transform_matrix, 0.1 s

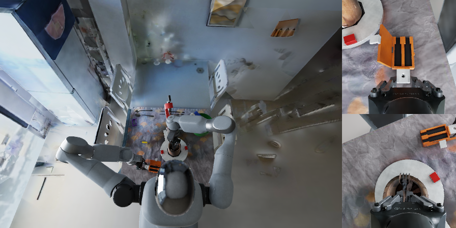R 370 -19 106, -26 -5 -96, 32 94 -14, 8. L 235 195 18, -5 -40 -91, -99 13 -1, 30. Camera -87 26 1425, 50 -1 -87, 3 -100 2
right matrix: -0.911 0.319 -0.260 0.370 0.343 0.938 -0.051 -0.019 0.228 -0.136 -0.964 0.106; gripper: 0.008
left matrix: -0.117 -0.992 -0.046 0.235 -0.907 0.126 -0.403 0.195 0.406 -0.005 -0.914 0.018; gripper: 0.030

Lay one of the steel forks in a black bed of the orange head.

right matrix: -0.911 0.320 -0.260 0.368 0.344 0.938 -0.051 -0.018 0.227 -0.136 -0.964 0.113; gripper: 0.000
left matrix: -0.118 -0.992 -0.046 0.235 -0.907 0.127 -0.402 0.195 0.404 -0.005 -0.915 0.018; gripper: 0.000
